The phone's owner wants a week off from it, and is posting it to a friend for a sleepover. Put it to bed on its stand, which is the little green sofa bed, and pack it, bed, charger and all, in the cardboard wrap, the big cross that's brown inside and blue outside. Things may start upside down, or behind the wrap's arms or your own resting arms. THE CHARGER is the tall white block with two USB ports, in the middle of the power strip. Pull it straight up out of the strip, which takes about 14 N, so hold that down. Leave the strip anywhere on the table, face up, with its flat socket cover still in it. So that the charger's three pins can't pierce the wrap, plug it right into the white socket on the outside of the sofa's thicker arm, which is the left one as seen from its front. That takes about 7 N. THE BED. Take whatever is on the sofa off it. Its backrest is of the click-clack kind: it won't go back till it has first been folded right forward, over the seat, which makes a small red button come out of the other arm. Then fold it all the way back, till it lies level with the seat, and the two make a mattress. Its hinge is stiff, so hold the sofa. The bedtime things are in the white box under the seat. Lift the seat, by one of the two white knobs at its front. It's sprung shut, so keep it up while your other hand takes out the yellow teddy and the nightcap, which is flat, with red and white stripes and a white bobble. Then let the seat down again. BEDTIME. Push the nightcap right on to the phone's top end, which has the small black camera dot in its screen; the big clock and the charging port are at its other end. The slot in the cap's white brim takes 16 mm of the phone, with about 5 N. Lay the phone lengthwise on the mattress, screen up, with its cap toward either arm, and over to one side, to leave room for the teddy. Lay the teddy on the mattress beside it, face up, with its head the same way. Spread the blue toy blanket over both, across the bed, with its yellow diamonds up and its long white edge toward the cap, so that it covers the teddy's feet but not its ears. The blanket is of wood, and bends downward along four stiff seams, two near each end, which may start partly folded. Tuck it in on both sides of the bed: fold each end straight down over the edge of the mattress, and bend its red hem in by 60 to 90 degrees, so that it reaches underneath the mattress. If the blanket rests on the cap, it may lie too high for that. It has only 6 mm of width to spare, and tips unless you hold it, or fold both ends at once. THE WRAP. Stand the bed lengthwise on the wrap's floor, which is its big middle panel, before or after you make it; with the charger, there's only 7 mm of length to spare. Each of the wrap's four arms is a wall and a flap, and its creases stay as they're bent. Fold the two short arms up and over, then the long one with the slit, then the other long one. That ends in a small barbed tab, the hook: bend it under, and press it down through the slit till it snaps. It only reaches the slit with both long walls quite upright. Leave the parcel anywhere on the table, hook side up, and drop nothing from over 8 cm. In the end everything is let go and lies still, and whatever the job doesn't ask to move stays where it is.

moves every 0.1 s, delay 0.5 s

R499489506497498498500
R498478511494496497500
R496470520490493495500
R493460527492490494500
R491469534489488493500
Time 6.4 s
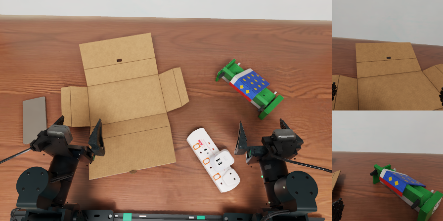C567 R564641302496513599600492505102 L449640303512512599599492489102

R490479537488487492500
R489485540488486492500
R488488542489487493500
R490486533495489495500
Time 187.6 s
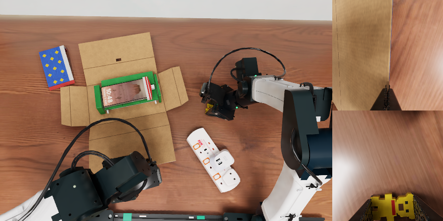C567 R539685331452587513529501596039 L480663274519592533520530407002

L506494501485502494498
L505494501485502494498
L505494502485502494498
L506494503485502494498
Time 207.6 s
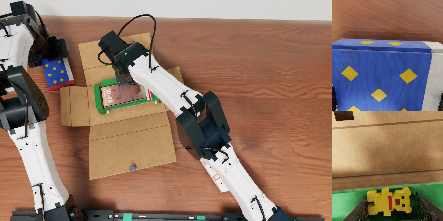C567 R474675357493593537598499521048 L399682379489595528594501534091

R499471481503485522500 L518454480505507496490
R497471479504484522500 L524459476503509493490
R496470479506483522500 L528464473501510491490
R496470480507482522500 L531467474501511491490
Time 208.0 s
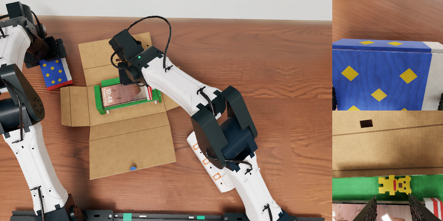C567 R475666355470586542594520526021 L398677377487594533594501535091

R496472479507482521500 L532468474501511490490
R495473479508481520500 L535469474501511490490
R494474478509481519500 L537470475502512490490
R493481478509481518500 L539471475502512490490
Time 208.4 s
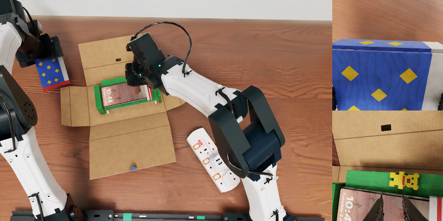C567 R475662352447574541584539538021 L402668370493594533595496531091

R493489477508481516500 L542472474502512489490
R492491477509480515500 L542474474502512489490
R492496477509480514500 L543475474502511489490
R492501477510480513500 L544476474502511489490
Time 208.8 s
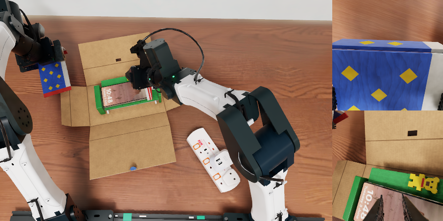C567 R473659349427557538568552552021 L410662361504596529596488524091

R492505477509480512500 L544477473502511488490
R494501479508483509500 L544479473502511488490
R496496481508485508500 L544480472502511488490
R499495486506490505500 L535483481502509491490
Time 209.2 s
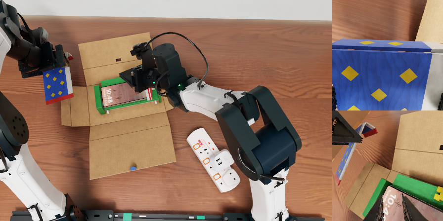C567 R469653346412535532547554570021 L418658352515596525596480518091

R502499489502493502500 L534484482503508491490
R503502492501495500500 L532486482503507491490
R503502493501496500500 L531486482502507492490
R503502495 L530485484503507493490
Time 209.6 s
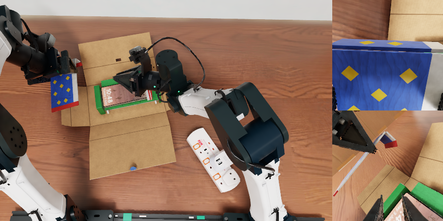C567 R465652343404520521528551581021 L427655344526594521595471513091

R504502495 L528487486503507493490
R504501496 L526488486503506493490
R504501496 L524488487503506494490
R504501496 L521488488503505495490
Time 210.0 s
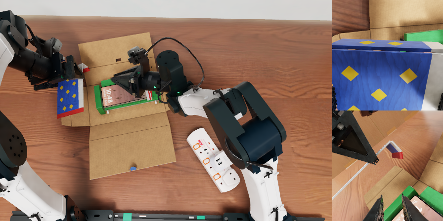C567 R464651341403518517524550583021 L433653339533593519593465510091

R504501496 L521488489503505495490
R504501496 L521489488502505494490
R504501496 L522490487502505494490
R503501497 L520490490502504495490
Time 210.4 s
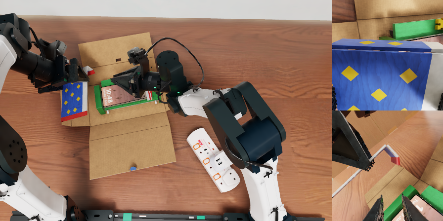C567 R464651341403518517524550583021 L436653337537591517592462508091

R503501497 L517489492503504496490
R502501497 L515490494503503496490
R502501498 L514490494503503496490
R501500498 L514490494503503496490
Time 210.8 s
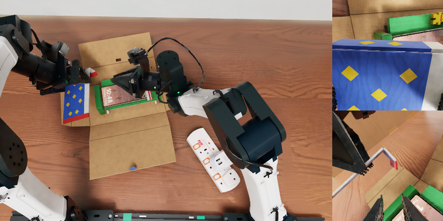C567 R465651341403518516523550583021 L438652335539591516591460507091

R501500498 L514490494503503496490
R501500498 L514490494503503496490
R501500498 L514490493503503496490
L514490493503503496490
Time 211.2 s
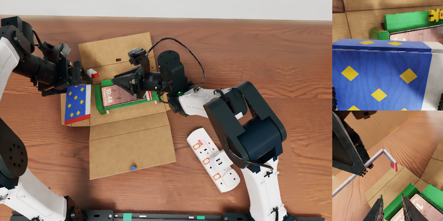C567 R465651340403518515522550584021 L439652335540590516591459507091

R501500499 L513490493503503497490
L513490494503503497490
L513490494503503497490
L513490494503503497490
L513490494503503497490
L513490494503503497490
L511491495502502497490
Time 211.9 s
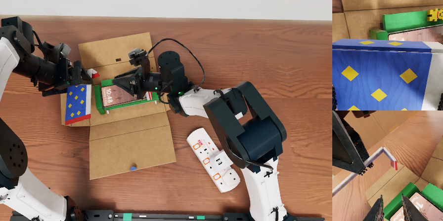C567 R465652340403518515522550584021 L439652335540590516591458507091

L508495497502502498490
L504499498
L503501498
L502500499
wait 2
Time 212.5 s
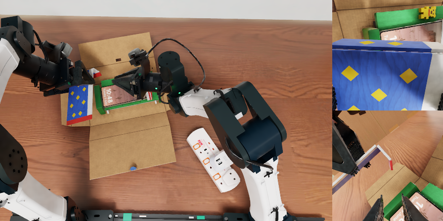C567 R465652340403518515522550584021 L442650333542589517590456504091

hold
hold
hold
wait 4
R488498501503498502500
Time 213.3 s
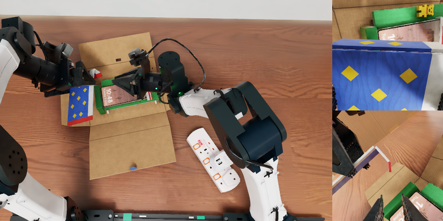C567 R465652340403518515522550584021 L442650333543589517590456504091

R479498501505496503500
R475499503505495503500
R473503503503496501500
R473504502
R476504504
R479506505499500500500
R482507505
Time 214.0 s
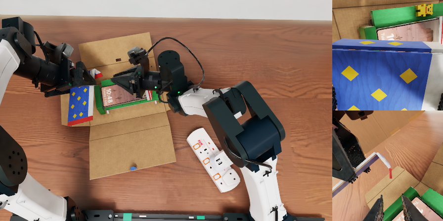C567 R463651342402515514520547586021 L443650333543589517590456503091

R483506504
R483505505
R482505505
R483506505
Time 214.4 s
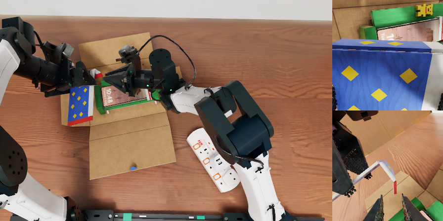C567 R457651342402514512517545588021 L443650333543589517590456503091

R486506504
R489506504
R491505504
R491505504
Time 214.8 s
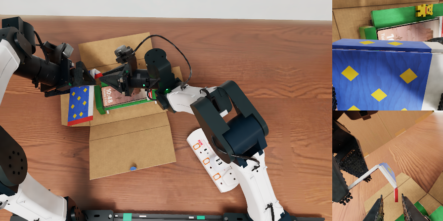C567 R455651342402514511516545588021 L443650333543589517590456503091

R491505504
R491505504
R491505503
R491506504
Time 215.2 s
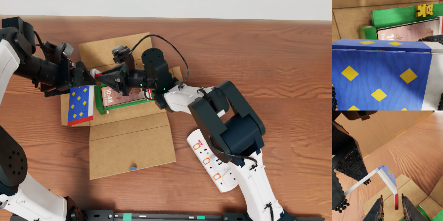C567 R453651343402514511516544588021 L443650333543589517590456503091

R491506503
R491506503
R491505503
R491505503
R491505503
R491505503
R491505503
R493505502
R496503501
R498501501
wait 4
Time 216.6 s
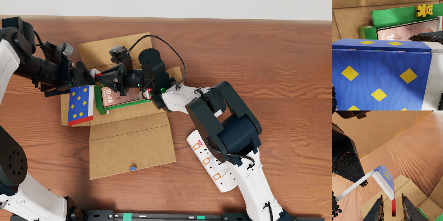C567 R451653343402515512517545588021 L443650333543589517590456503091

hold
hold
hold
hold
hold
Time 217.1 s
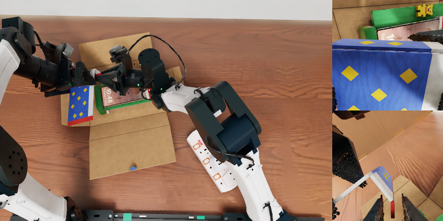C567 R451652343402515512518546587021 L443650333543589517590456503091

R500500500501500500479
R500500500501500500479
R500500500501500500495
hold
hold
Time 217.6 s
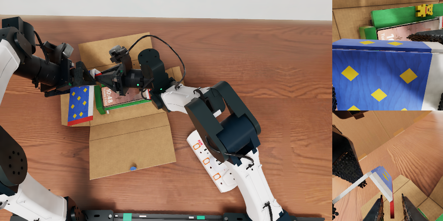C567 R451653343402515512518546587021 L443650333543589517590456503091

hold
hold
hold
hold
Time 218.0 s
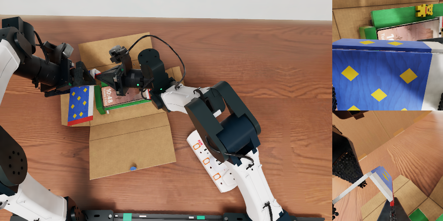C567 R451653343402515512518546587003 L443650333543589517590456503091

hold
R502498498495502500498
R503496495490504499498
R503496494486507499498
R503495494482509499498
R503495494480510498498
R504495494480510498498
R504495494480510499498
R503495494480511499498
R503495494480511499498
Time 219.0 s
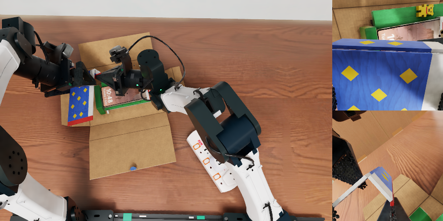C567 R451653343402516515521553582003 L443650333543589517590456504091

R504495494480511499498
R503494495480511499498
R502494496481510499498
R501496497482510499498
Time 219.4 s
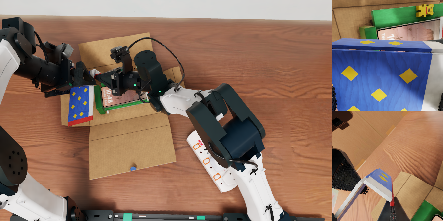C567 R451652343404521520529567568002 L443650333543589517590456504091

R500499498484509499498
R500499499489507499498
R501498499493505499498
R502498498496503499498
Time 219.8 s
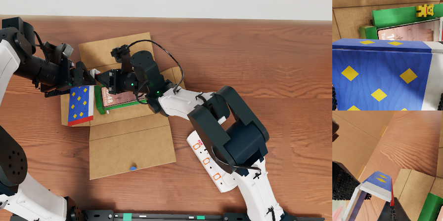C567 R451652343407527524536578551002 L443650333543589517590456504091

R502498498497503499498 L501499501
R502498498498502499498 L501499501
R502498498498502498498 L501498501
R502498498 L502499501
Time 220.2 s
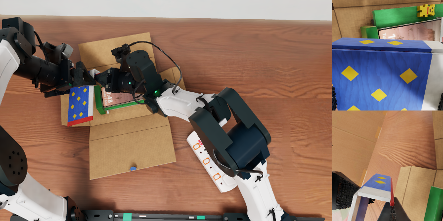C567 R450652343408529526538584539002 L442650333542589517590457504091

R502498498 L502498501
R502498498 L502499501
R502498497 L502499501
R502498498 L501499501
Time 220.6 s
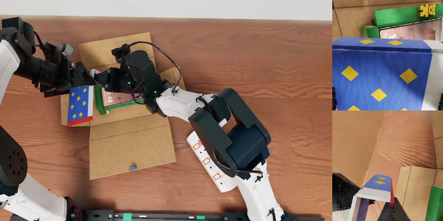C567 R450652343408530527538584538002 L442650333542589517590457504091

R502499498
R501500497
R501499497
R499491499502500501498
